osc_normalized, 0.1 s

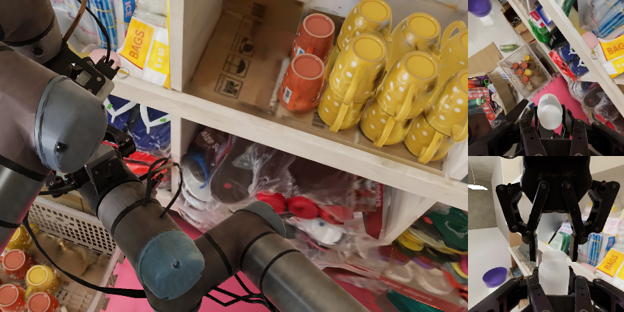R 408 210 149, 74 61 -28, 64 -77 0, 50. L 408 211 190, 0 -1 -100, 60 -80 1, 54. Camera 8 -2 854, 48 -6 -88, 3 -100 8

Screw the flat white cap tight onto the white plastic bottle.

[-0.003, 0.001, 0.009, 0.000, 0.000, 0.000, 0.76, 0.000, 0.000, 0.000, 0.000, 0.000, 0.000, -0.33]
